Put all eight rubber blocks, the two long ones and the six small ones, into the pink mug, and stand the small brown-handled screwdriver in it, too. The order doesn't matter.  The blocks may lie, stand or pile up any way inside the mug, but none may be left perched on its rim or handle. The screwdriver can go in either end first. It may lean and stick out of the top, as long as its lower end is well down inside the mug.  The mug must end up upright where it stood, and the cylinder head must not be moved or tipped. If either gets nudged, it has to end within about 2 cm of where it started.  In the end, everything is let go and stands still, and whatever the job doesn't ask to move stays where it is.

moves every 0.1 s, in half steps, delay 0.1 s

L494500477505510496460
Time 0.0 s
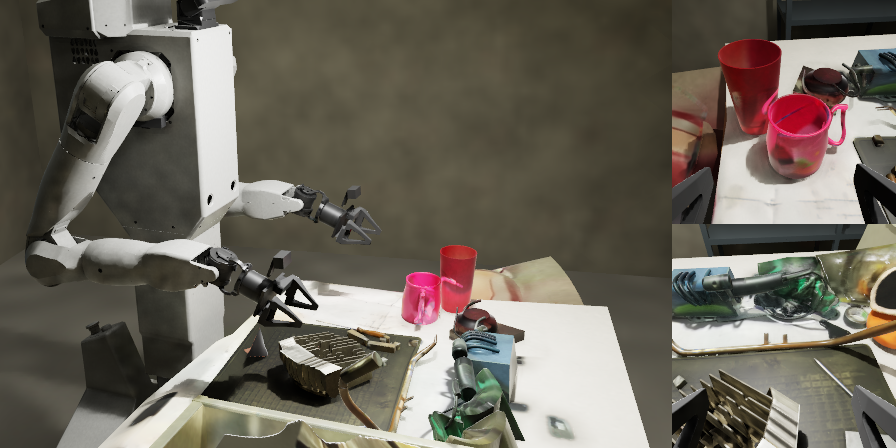C521 R488692610588536469467499406089e340682667 L528692723588535467465499406087e377681774

R503496501 L487502447512522491460
R504496501 L487504441519534487460
R503498501 L492506465516528490476
R503496501 L497504474521534486492
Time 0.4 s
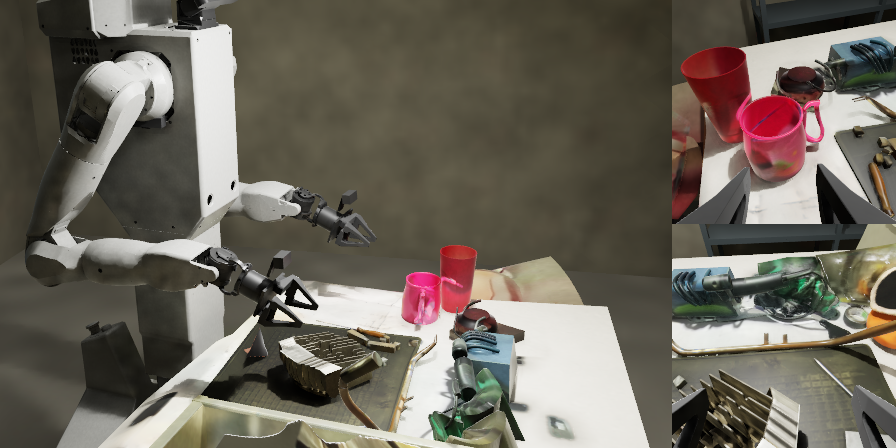C521 R488692610588536469467499406089e340682667 L526692715584534457452508413038e380681780

R503496501 L495502468522538484500
L493504469519536487500
L496506478524538485500
L495504474524540483500
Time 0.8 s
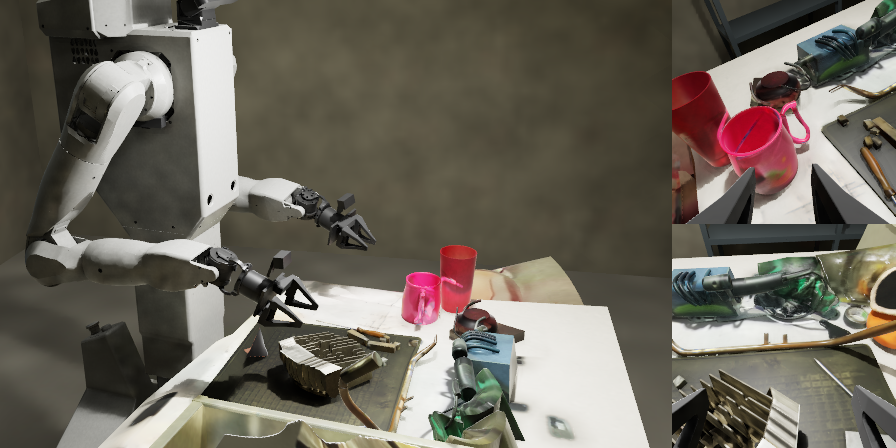C521 R488692610588536469467499406089e340682667 L525693711577533445437524426035e389680795

L492506473521538486500
L496506478524542483500
L494506472525544482500
L492506473524540485500
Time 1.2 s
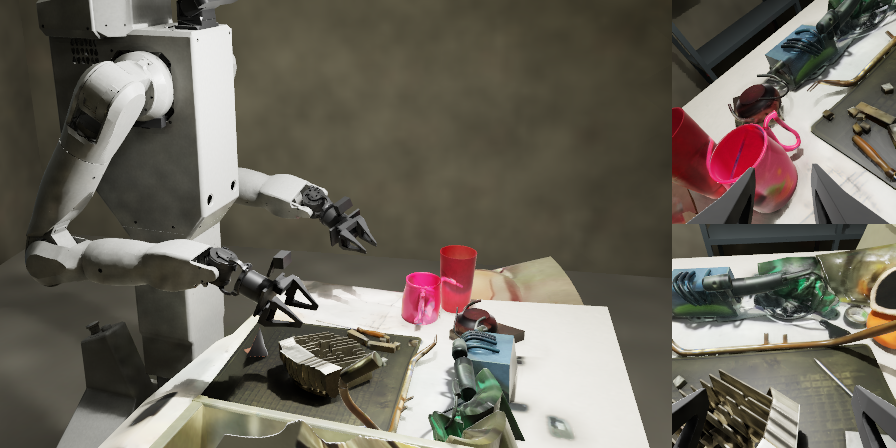C521 R488692610588536469467499406089e340682667 L524693706564534431424540449035e401677807

L498506477529546479500
L494506470530552478500
L490510474526546484500
L504504482527544480500
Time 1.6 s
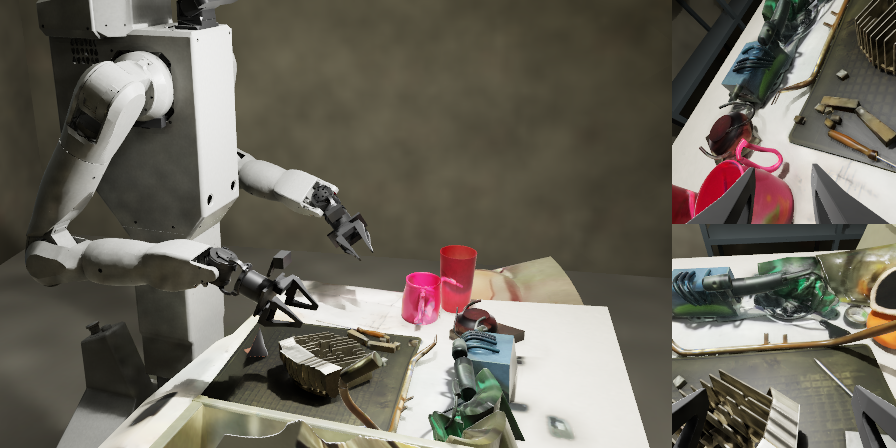C521 R488692610588536469467499406089e340682667 L521695700544541420419556484035e417673817

L503504486522534484500
L496508476525544482500
L501504478525544480500
L497510480524540485500
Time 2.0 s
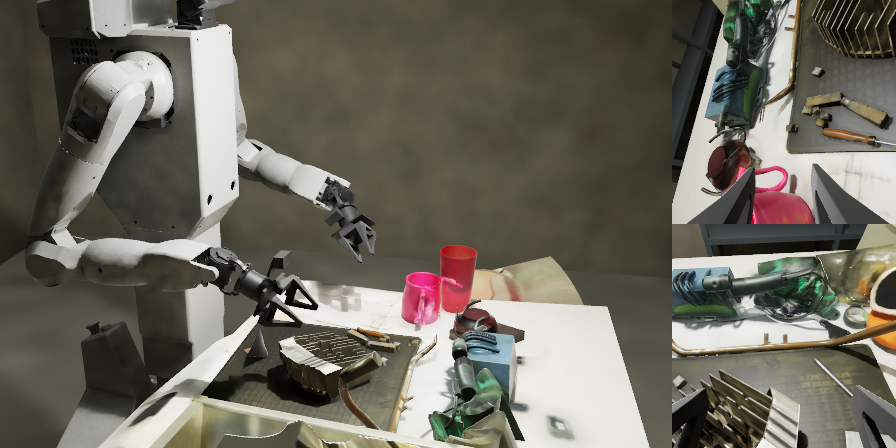C521 R488692610588536469467499406089e340682667 L520696695528549418426566514035e432669822

L507500483523536481500
L505502490517526488500
L498506484519532487500
L503504490515524488500
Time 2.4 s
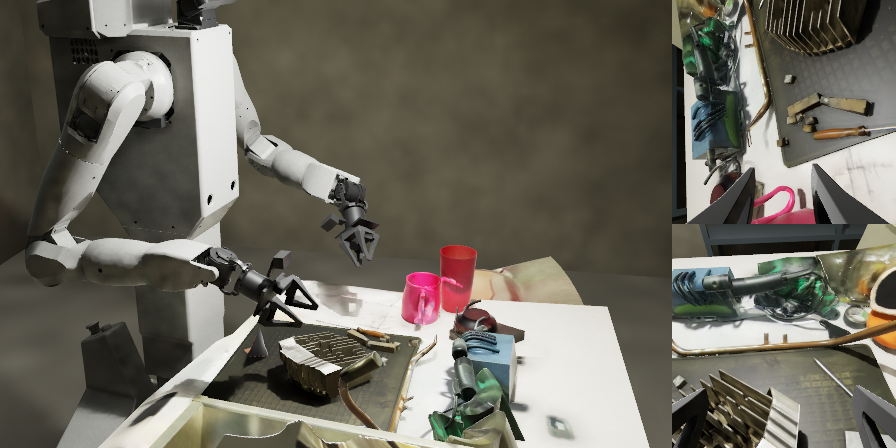C521 R488692610588536469467499406089e340682667 L519697692514558420439569540035e445666821

L497510486521534486500
L505502490515526488500
L501504485521534486500
L504502488515524488500
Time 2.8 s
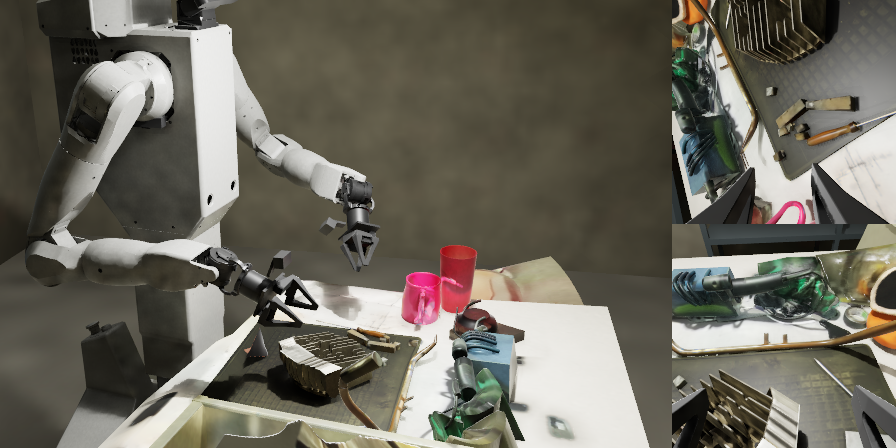C521 R488692610588536469467499406089e340682667 L518699689503567426455567559035e454665818

L500506483521532486500
L504502488515524488500
L497508480521536486500
L503500484515526488500
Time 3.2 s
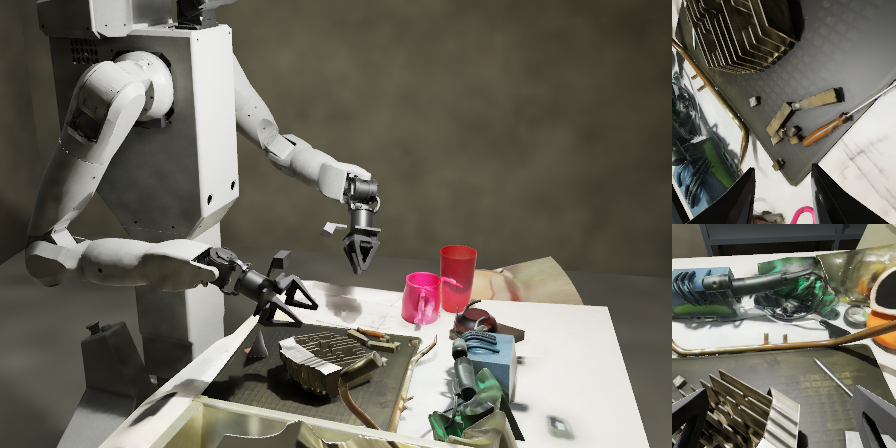C521 R488692610588536469467499406089e340682667 L517701687496576435473562574035e462664814

L501506480522536484500
L505502483516528486500
L501508478522538484500
L504502482517528488500
